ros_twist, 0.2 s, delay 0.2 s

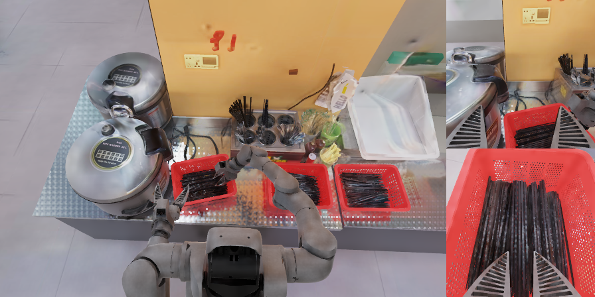R 505 87 69, -9 50 -86, 96 26 5, 35. L 341 258 380, 93 -1 -36, -1 -100 -2, 119. Camera -102 16 1478, 50 3 -86, 4 -100 -1

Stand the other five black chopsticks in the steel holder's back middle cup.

right_twist: {linear: {x: -0.001, y: -0.001, z: -0.011}, angular: {x: 0.00, y: 0.00, z: 0.00}}
right_gripper: {position: 0.035}
left_twist: {linear: {x: 0.000, y: 0.000, z: 0.000}, angular: {x: 0.00, y: 0.00, z: 0.00}}
left_gripper: {position: 0.119}
